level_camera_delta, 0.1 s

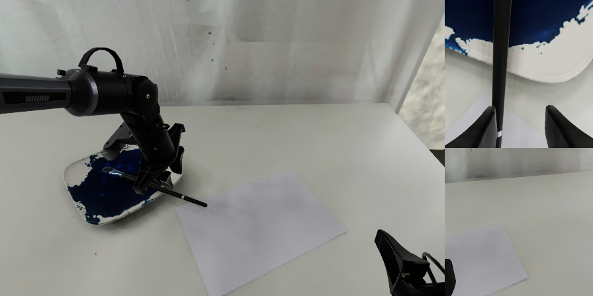R 244 321 183, -10 28 96, 99 9 8, 100. L -124 415 394, 11 98 14, 37 -17 91, 33. Camera 486, -2 65 76, 100 4 0

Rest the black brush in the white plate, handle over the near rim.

R500500500 L510489485497505506501
